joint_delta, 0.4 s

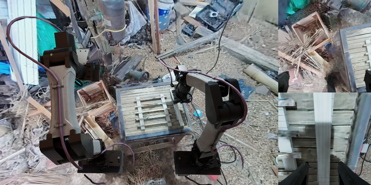R joints 12 101 61 -48 -1 1, 298 -165 55, 3 2 -100, 19 -98 -2, 35. L joints 12 75 91 -79 6 11, 279 270 315, 46 -1 -89, -1 -100 0, 90. Camera -152 38 869, 53 1 -85, 1 -100 -1

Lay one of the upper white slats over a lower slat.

R500530468546498496501
